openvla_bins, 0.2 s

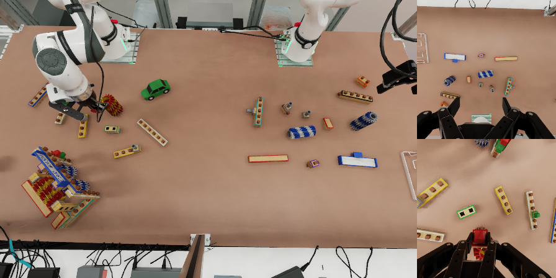R -491 -133 851, -22 22 95, -89 -45 -11, 32. L 476 -123 499, -2 25 97, -100 -2 -2, 88. Camera 935, 0 -32 -95

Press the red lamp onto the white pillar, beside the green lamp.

128 129 128 128 128 128 1 128 128 128 128 128 128 254
